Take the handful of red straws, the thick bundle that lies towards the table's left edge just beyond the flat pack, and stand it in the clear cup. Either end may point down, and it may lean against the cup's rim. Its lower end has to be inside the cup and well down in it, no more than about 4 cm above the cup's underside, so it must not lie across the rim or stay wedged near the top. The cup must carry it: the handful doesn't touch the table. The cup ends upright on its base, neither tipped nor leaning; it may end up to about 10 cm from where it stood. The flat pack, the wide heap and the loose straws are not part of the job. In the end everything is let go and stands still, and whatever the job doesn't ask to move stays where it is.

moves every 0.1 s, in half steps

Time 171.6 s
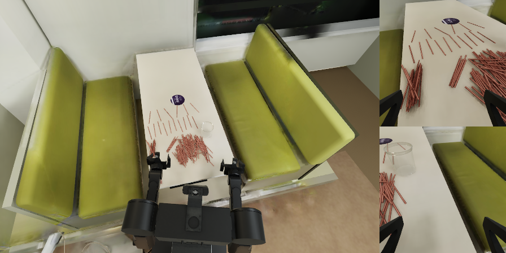C555 R569798391505537593600498495099e574794270 L456795398505534594600501495099e438794279

L483514513484498499500
R496498500 L463526524468494500500
R496498500 L451520543468492502493
L447518545468492502493
L446530539466492500493
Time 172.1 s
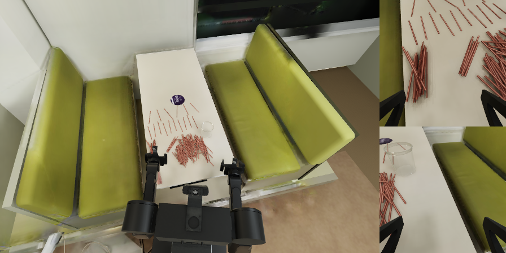C555 R569798391505537593600498495099e574794270 L450802403502561580600500497091e435793290

L448534539466492500500
L448532537468492500495
L456526533472494500500
L462524526476494501500
L475514518488496501500
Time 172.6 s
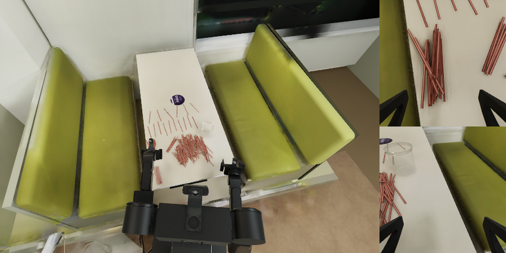C555 R569798391505537593600498495099e574794270 L442809410499579562600500502086e431790304

L479510515492496499500
L477512511488496499500
L473508516488496501500
L475504516492496500500
L481506513492496500500
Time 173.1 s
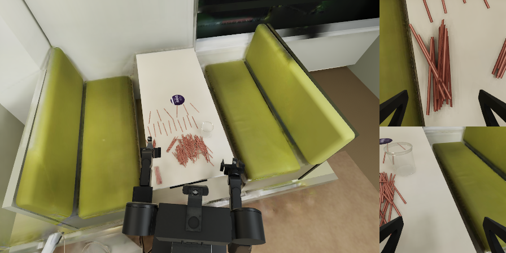C555 R569798391505537593600498495099e574794270 L439812412498584554600500503086e430789309

L481510511490496499500
L481506513492498500500
L481502511494498500500
L484500507
L490498507
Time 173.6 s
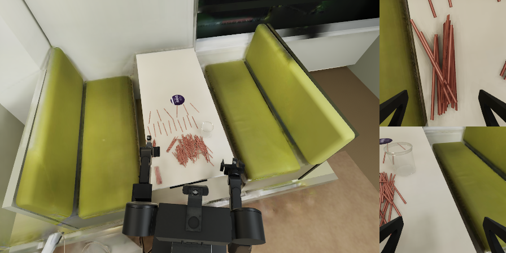C555 R569798391505537593600498495099e574794270 L437814413498587549600500504086e429788312

L490496507
L490496507
L492496504
L492496502
L492496502
L492498502
L492498502
L492496502
L492496502
L492496502
L492498502
L492496502
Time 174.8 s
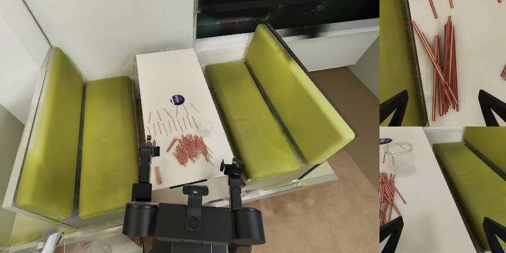C555 R569798391505537593600498495099e574794270 L436814413498587549600500504086e429787312

L494498502
L496498502
L496498502
L496498502
L496498502
L496498502
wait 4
L503520518500498500494
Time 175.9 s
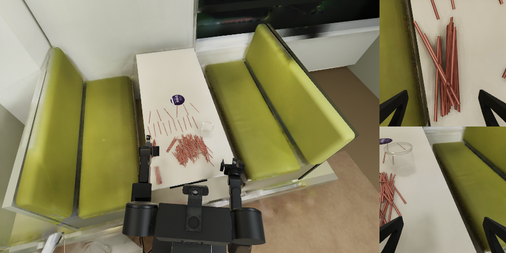C555 R569798391505537593600498495099e574794270 L436814414498587550600500505084e429787313

L506542536500498500494
L510550529496498500493
L511548515
L516538507
L514526505
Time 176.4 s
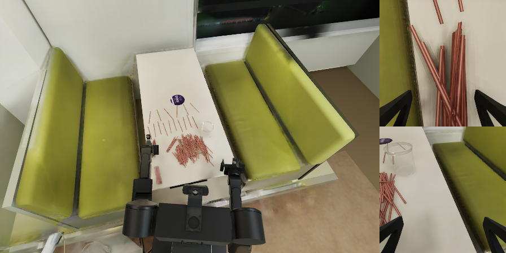C555 R569798391505537593600498495099e574794270 L434822420497587550600499507076e430786318

L512512503500502502494
L512506501500502502494
L512504499500502500488
L512504497498502500488
L512504497498502500488
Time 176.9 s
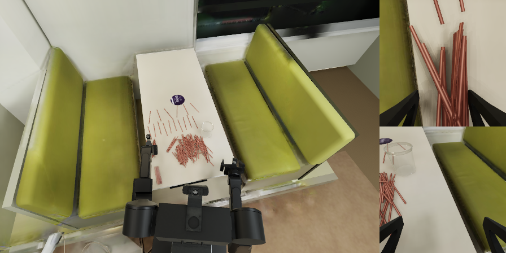C555 R569798391505537593600498495099e574794270 L434823420497587550600499507059e430785318

L512504499500502500488
L512504499500502500488
L512504499500502500488
L512504499500502500488
L512504497500502502494
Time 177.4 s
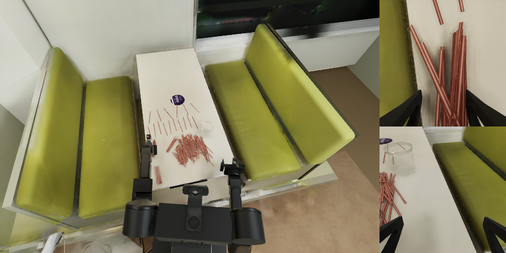C555 R569798391505537593600498495099e574794270 L434823421497587550600499507052e430785318

L510504497498502502494
R491488513498494504500 L518474499504506498494
R482476525495488508500 L524446501510510495504
R480458539499486510495 L537426508520516493500
R483450543500486508495 L545424507526520492500
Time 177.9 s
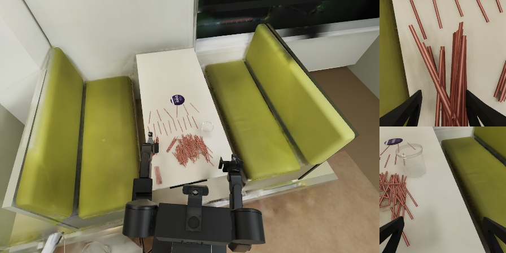C555 R565795395495541591600506503096e575794276 L441813423506583556600494498052e430785318

R488462533498488506500 L536440502522516495500
R484466531499486508500 L540454496520516495500
R480466533497484508500 L552460497520518493500
R486468535496488506500 L550464495518516495500
R484472535496488506494 L558466496518516493500
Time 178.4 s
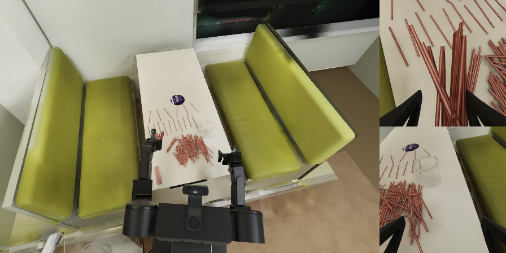C555 R560786402480543588598515515093e578793287 L450800426519571568598490483052e430786317

R478476533495484508494 L570468498519520491500
R484480533495486508500 L572476496517520491500
R486476535494488506500 L574478497518518493500
R480478535493486508500 L578476499519520491500
R482478535495488508500 L576478497517520491500
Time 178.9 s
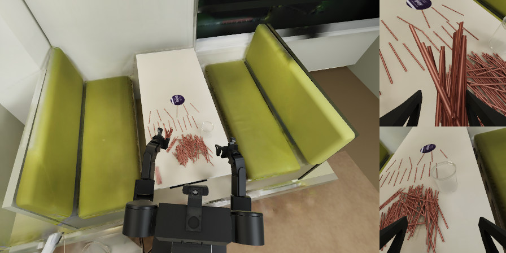C555 R553779410465544583593525526088e579790299 L465793428535556575593488465051e432786318

R484478535494488506494 L574478501516518493500
R478480533493484508494 L578478503517520491500
R480480533495488508500 L576478505517518491500
R482480537495488508500 L575484509515516491500
R474482536493484510500 L581486511517520491500
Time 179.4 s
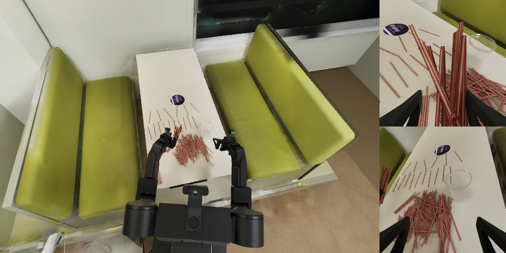C555 R548773417451544575587534536082e580786311 L480786430551539577586488450051e435786320

R476484536494488506500 L577490509516518493500
R474482536495488508494 L573492509514518493500
R466486534493484510494 L579492511516520493500
R470488534493486508500 L573496511514516495500
R464486534493486510500 L577498511516518493500
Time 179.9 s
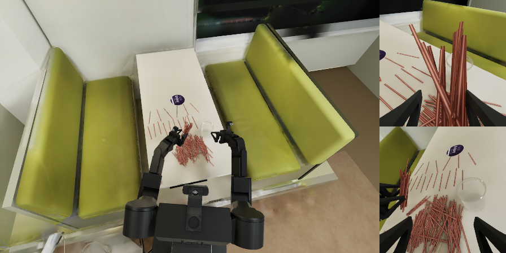C555 R543767425440544567580541544076e580780322 L497781433565521573576492435051e438783327

R460488533493486512500 L577500509516518493500
R460492531493486510500 L569506510512516497500
R471496520494492506500 L550506503506512498500
R475502518494494506494 L540508503504510500500
R473504514494492506494 L542506503508510498500
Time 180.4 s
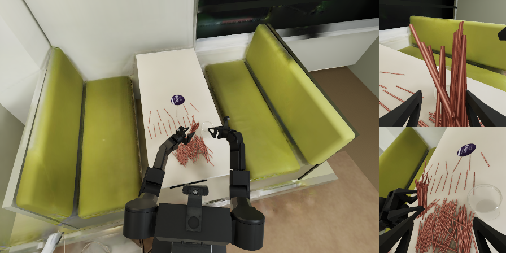C555 R537766430433542561573548548072e579776330 L507780436573510568568496427051e440780334

R471500516496490506500 L544504503506508498500
R475496514498492506500 L540504502504508500500
R479500511496494504500 L536506498504508500500
R479500509496494504500 L530506500504506500500
R479498509498496504500 L530506498504506500500
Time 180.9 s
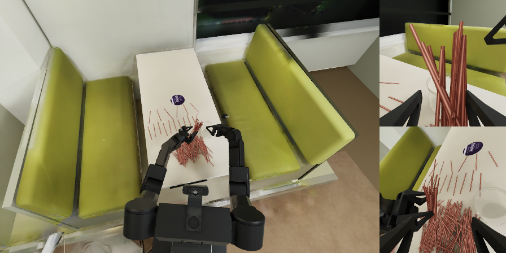C555 R534765433429541557570551550070e578774333 L512780438576505565565498424051e442777338

R479498509498496504500 L532504498504506500500
R478500507496494504500 L532502498504506500500
R480498507498494504500 L530502496502506500500
R486496505 L522504495
R488500501 L518504495
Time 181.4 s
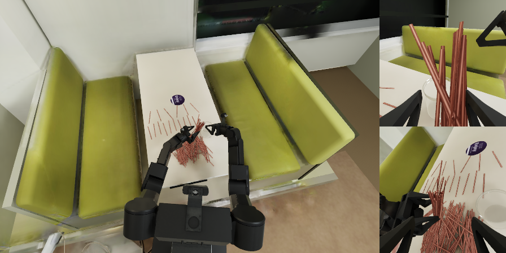C555 R533765434427540555568552552070e577773335 L515780438577503563563498423051e443776340

R488500501 L516504495
R488500501 L516504493
R488500501 L516502493
R488500501 L518502493
R488498501 L516502493
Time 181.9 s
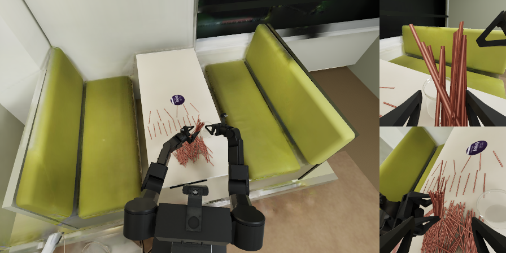C555 R532766434427540555568553552070e577773335 L515780438577503563563498423051e443776340

R490498501 L518502493
R494498500 L516502493
R496498500 L518502493
R496498500 L516502493
R496498500 L518502493
R496498500 L516502493
R496498500 L516502493
R496498500 L518502493
L516502493
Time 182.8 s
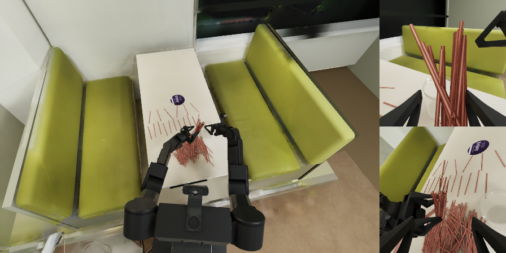C555 R531765434426540554567553552070e576772335 L515780438577503563563498423051e443776340

L516502493
L518502493
L516502493
L518502493
L516502493
L518500493
L516502493
L516500493
L516502493
R477510515498500498494 L516502493
R452520529498498498494 L518502493
R453518523498496498492 L516502493
R469522516496498498490 L516502493
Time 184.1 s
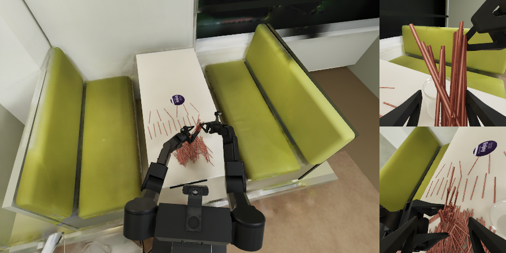C555 R523767438425539553565554553059e573770339 L515780438577503563563498423051e443776340

R483526519498502496492 L518502493
R483522515 L518502493
R481514509 L516502493
R494510504500500498494 L516500493
R502508502500500496494 L516502493
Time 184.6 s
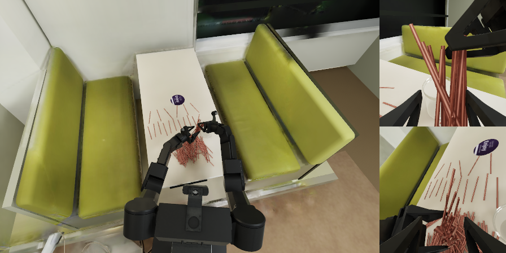C555 R519770441425540553566554553050e571768341 L515781438577503563563499423051e443776340

R506506502500502496488 L514500495
R506506502500502496488 L512500495
R504504500500500498488 L512500495
R506502500500500498488 L512500495
R506504502500502498488 L512500495
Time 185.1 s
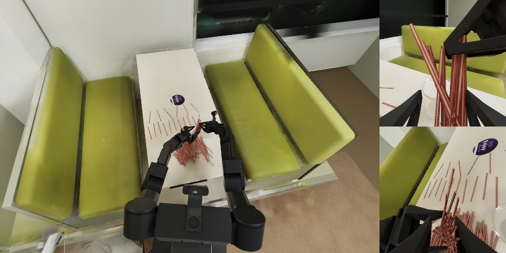C555 R520770441425540553566554552026e571768341 L515781438577503563563499422051e443776340

R506502502500502498488 L512500495
R504502500500500498488 L512500495
R504502500502500498488 L512500495
R504502500502500498490 L512500495
R504502500500500498490 L512500495
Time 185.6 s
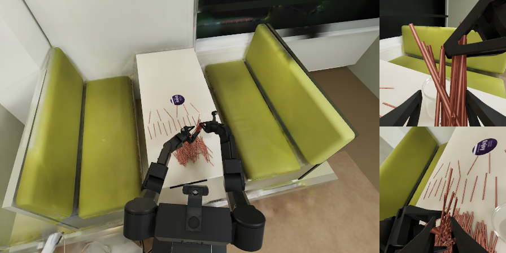C555 R520770441426540553566554552018e571768341 L515781438577503563563499423051e444776340

R504502500500500498494 L512500495
R504500500500500498494 L512500495
R504500500500500498494 L512500495500502500524
R504500500502500498504 L512500495500502500524
L506498498500502500515
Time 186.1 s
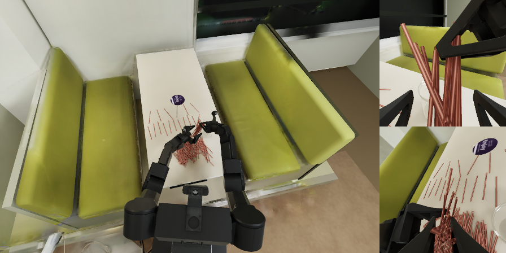C555 R520770441425540553566554552018e571768341 L518781437578503562562499422073e445776340

L494500500
R504502500 L492500502
R504502500 L492500502
R504502500 L492500502
R517496513507504490500 L486500497500498500511
R530488524513508483500 L480498493500498500511
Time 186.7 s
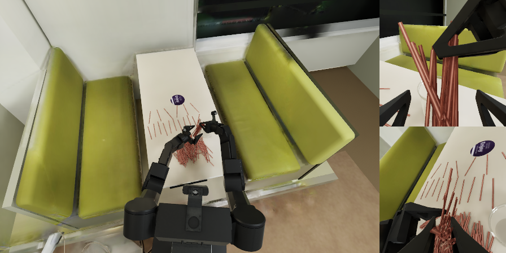C555 R520770442428542555569549553018e572768342 L518781437578505562562499422081e444776339

R542478537519510479500 L469496482502498500506
R561474548522514475500 L456496471
R567482548522514473500 L445504461
R559494544520514473500 L438508462
R553512541518512473500 L440500466
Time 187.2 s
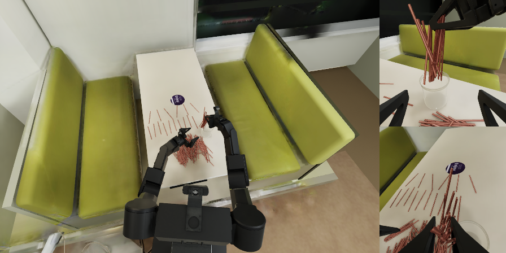C555 R530765454444542571582520553018e576762346 L510780430579505561561500421084e439780333

R553516543518514473500 L446496467
R542546525513512477500 L458498475
R522570507511510481500 L465500482
R512566495503506486500 L475502488
R509584487494502494500 L479502491
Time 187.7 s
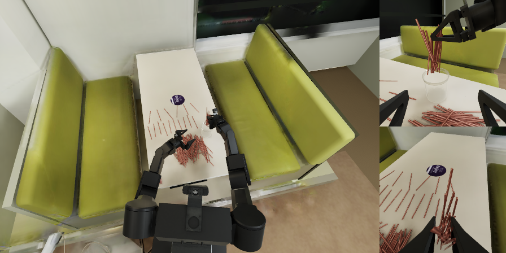C555 R534773458456539581588500548018e578761346 L505779427579504561561501421084e435782328

R514582495 L482504493
R514566497 L482506495
R510568493494502498500 L482506495
R508562496 L482506495
R510566493494502498500 L482506495
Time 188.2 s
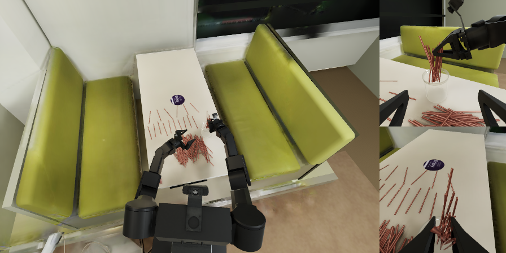C555 R535784459457538582588499547018e578762346 L505779426579504561561501421084e435782328

R509556491492502499500 L482506495
R503546492494500498500 L482506495
R502538494 L482506495
R500538494 L482506495
R500532496 L482506495
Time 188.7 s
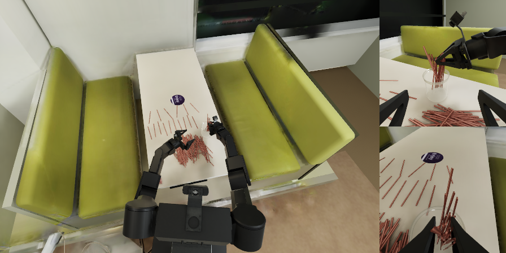C555 R537791458457540581588499547018e578762346 L504780426579504562562500421084e434782328

R496526496 L488504497
R496526496 L496500498
R496524496
R496522496
R496514498
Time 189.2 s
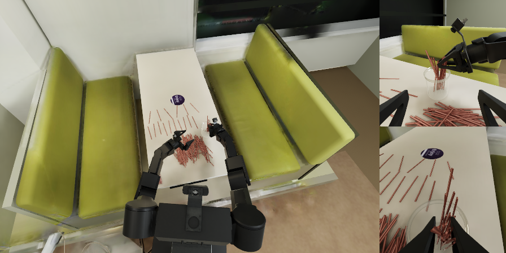C555 R537796458457541581588500547018e577762346 L503780426578504562562500422084e434782327

R496510498
R496508498
R496508498
R496508498
R496508498
R496508498
R496508498
R496506498
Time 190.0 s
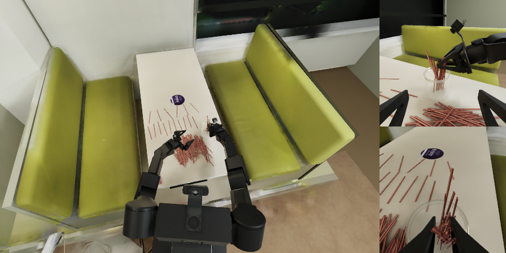C555 R537796458457541581588500547018e577761346 L503780426578504562562500422084e434782327

R498506496
R498506496
R500504498
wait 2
R500506498
R500506498
R500504498
R500506498
R500504498
R500506498
R500504498
R500504498
R500506498
R500504498
R500504498
R500504498500500500532
R500502498500500500532
R500502500500500500521
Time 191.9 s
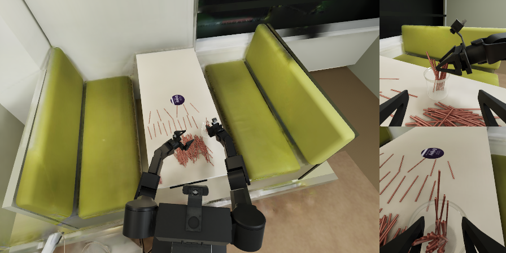C555 R536796458457541581588500547048e577761346 L503780426578504562562500422084e434782327

hold
hold
hold
hold
R514478469500500500531
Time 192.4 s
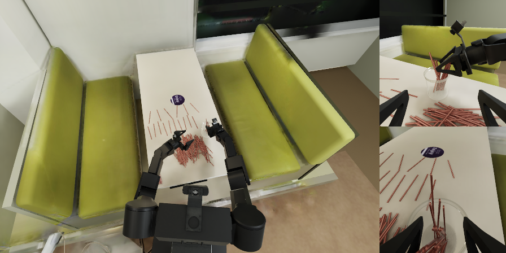C555 R536797457458543579588500547056e578762344 L503780426578504562562500422084e434782327

R530458440500500500531
R551428421508500505518
R579416419510504501500
R557422456514504501500
R519446487512502501500
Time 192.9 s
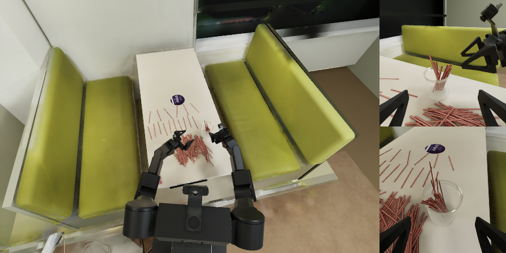C555 R544789441458544579588500547079e586774329 L503780426578504562562500422084e434782327

R506474502
R504478502
R504482502
R504482502
R504482502
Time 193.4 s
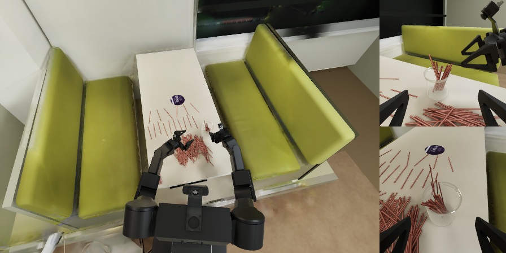C555 R544787441458543580588499547079e586774329 L503780426578504562562500422084e434782327

R506486502
R506490502
R506494502
R502496502
R502496502
R504498502
R504498502
R504498502
R504498500
R504498502
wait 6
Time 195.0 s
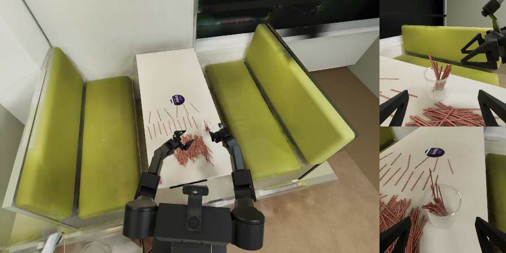C555 R544786441457542580588500547080e586774329 L503780426578504562562500422084e434782327

hold
hold
hold
hold
hold
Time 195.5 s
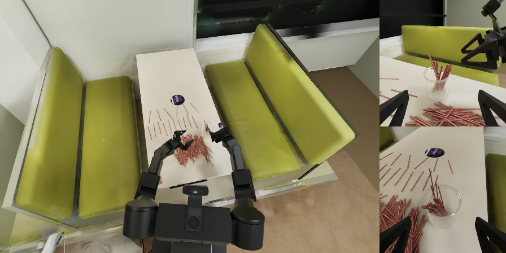C555 R544786441457542580588500547080e586774329 L503780426578504562562500422084e434782327

done
